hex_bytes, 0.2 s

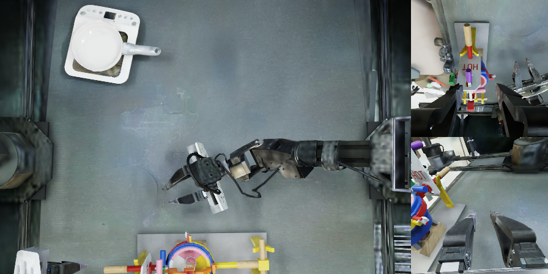R -74 767 -76, -89 24 -39, -36 16 92, 22. L -206 599 -202, 50 87 0, -2 1 100, 39. Camera 849, 0 100 7, 100 0 0

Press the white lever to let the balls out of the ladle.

8017FC801800800800AB07FE7FB813800800800579
